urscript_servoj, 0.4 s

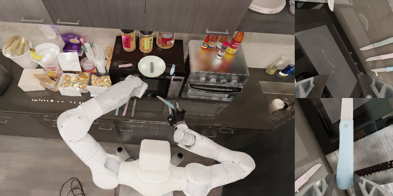R joints -39 -22 19 -139 36 56 -29, 457 -122 166, 91 18 -38, 42 -44 79, 19. L joints -63 -60 42 -100 -40 23 -61, 478 109 319, 48 -3 -88, -77 46 -44, 38. Camera -84 34 1216, 50 3 -87, 10 -100 2
servoj([-0.6724, -0.3919, 0.3259, -2.4335, 0.6314, 0.9804, -0.5106]) # right
rq_move(191) # right
servoj([-1.0944, -1.0407, 0.7369, -1.7479, -0.7055, 0.3953, -1.0636]) # left
rq_move(128) # left

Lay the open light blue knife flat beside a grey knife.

servoj([-0.8129, -0.3909, 0.5185, -2.3950, 1.0325, 0.9980, -0.7040]) # right
rq_move(255) # right
servoj([-1.1632, -0.9716, 0.8005, -1.7804, -0.4707, 0.1433, -1.0224]) # left
rq_move(127) # left
